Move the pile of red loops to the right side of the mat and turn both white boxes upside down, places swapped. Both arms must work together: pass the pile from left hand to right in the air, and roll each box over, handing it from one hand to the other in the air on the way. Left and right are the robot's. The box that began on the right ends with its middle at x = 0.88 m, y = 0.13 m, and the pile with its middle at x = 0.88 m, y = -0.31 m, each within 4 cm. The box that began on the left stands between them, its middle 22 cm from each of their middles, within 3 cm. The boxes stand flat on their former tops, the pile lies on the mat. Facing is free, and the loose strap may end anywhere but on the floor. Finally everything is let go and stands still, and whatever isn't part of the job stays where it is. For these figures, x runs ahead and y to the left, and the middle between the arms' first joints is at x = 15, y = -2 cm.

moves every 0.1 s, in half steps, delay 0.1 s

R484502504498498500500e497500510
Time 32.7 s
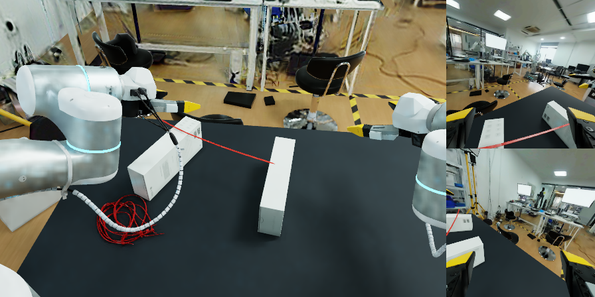C543 R596642439455533583583483552140e652592282 L473638449572535560568480430140e369582317

R438510519496490503500e487498538
R378526534492480501500e473496579
R314534539486472502500e455492611
R275548534484464498500e436488634
R255558523481462495500e419486643
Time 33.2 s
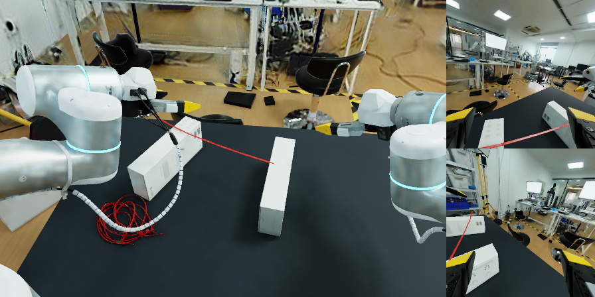C543 R568647445442538572575490565140e646590297 L473638449572535560568480430140e369582317

R248564504478462489500e403484641
R258568488480464485500e394480632
R289566478481468482500e391480615
R324558469483472482500e400482591
R373544476490480483500e419484566
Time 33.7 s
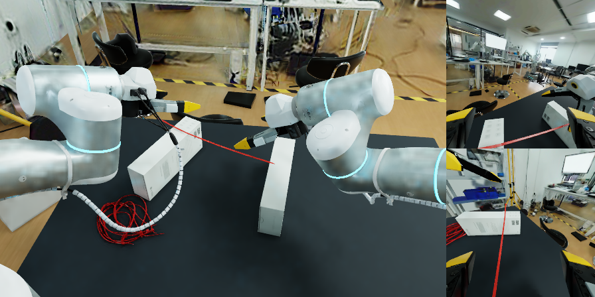C543 R510663442429556543552500585140e624586327 L473638449572535560568480430140e369582317

R427528486496490488500e447490540
R471514496499496494500e476496516
R498508500
R505504503
hold
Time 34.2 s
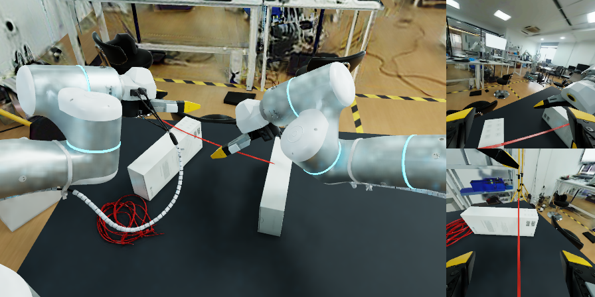C543 R497668440430562537546500589140e614585336 L473638449572535560568480430140e369582317

hold
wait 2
R490506503500500500460 L500500500500500500469
R481514509500500500460 L500500500500500500469
R475518512500498500460 L500500500500500500483
R477518511500498500460
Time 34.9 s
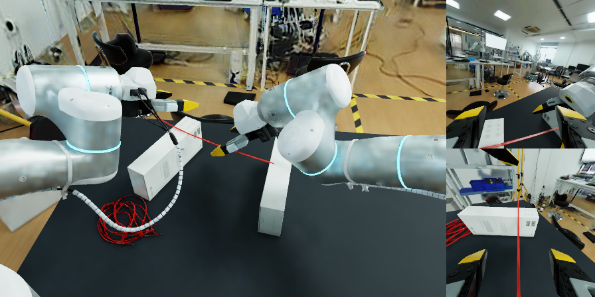C543 R495670441430562536546500589101e612586337 L473638449572535560568480430111e369582317

R479518511500500500460
R479518511500500500461
R477518511500500500477
R485512508500500500491
R492508503
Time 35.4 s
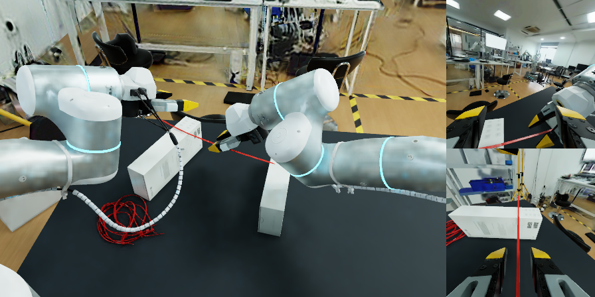C543 R490674444430561536546500589041e606588340 L473638449572535560568480430110e369582317

R496504503
R496504503
R494502503
R496500503502500500460
R498500502502500500460
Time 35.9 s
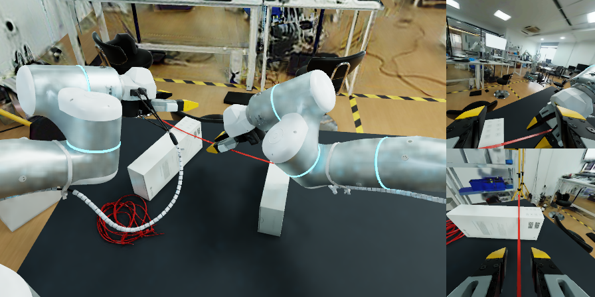C543 R489675444430561536546500589033e605589341 L473638449572535560568480430110e369582317

R500500500500500500475
R500500500500500500494
hold
hold
hold
R498490500
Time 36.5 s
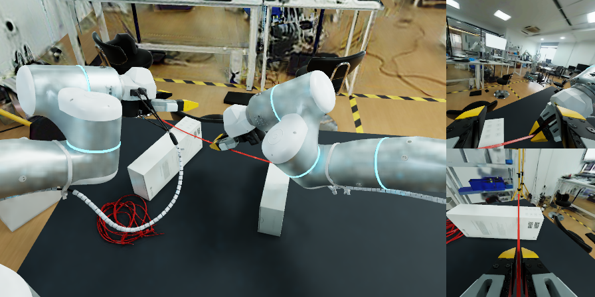C543 R489675444430562536546500589004e605589341 L473638449572535560568480430110e369582317

R498480500
R498478498
R500480498
R502484498
R502484498
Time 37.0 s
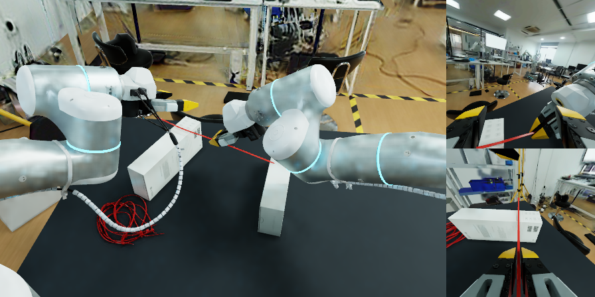C543 R489671444430561536546500589004e605587341 L473638449572535560568480430110e369582317

R502486498
R502488500
R500490500
R502492498
R502492498
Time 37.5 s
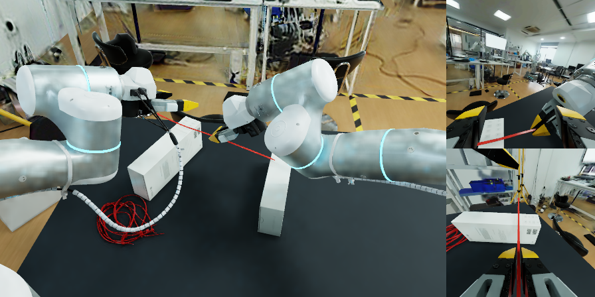C543 R489668445430561537546500589004e606585340 L473638449572535560568480430110e369582317

R502492498
R502492498
R502492498496496499496
R502494500494494499496
R507488509496494501496
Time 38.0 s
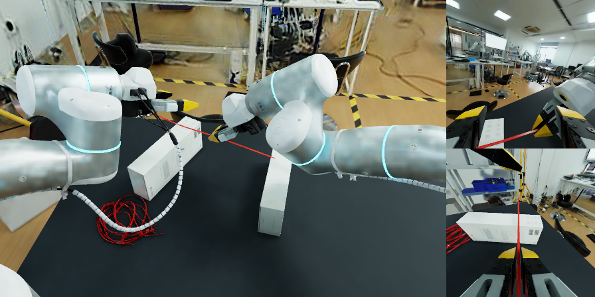C543 R488666443429563533544501590004e606584340 L473638449572535560568480430110e369582317

R509492509496494499496
R512492510496494499496
R507490509496494499496
R507490509494494501496
R507494507
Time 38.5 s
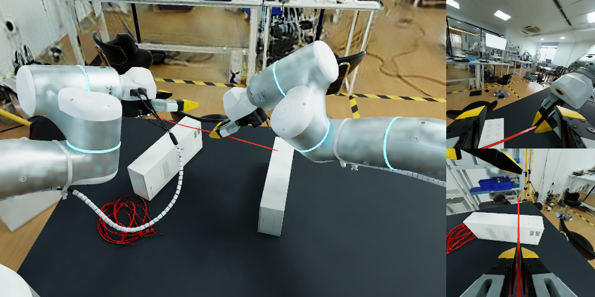C543 R489665444428565525537505593004e606583340 L473638449572535560568480430110e369582317

R505496507
hold
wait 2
R538492525504500499496e517508492
R638486575512502498496e556536466
R778506622518510497496e595574432
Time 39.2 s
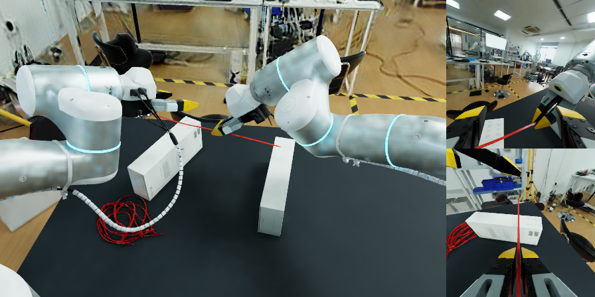C543 R493663447427564524534504594004e608585338 L473638449572535560568480430110e369582317

R729518592510516499496e573556445
R773570560502518500496e573578431
R792626507502504498496e568614413
R744604509496516501496e553582430
R718628471490518499496e539574434
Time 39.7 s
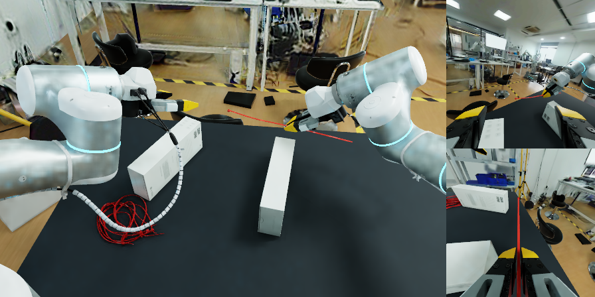C543 R556677462430563533539496592004e625604323 L473638449572535560568480430110e369582317

R615596459496500501496e518562455
R581564474494506503496e512538470
R539524492496506501496
R492496501
R490496501
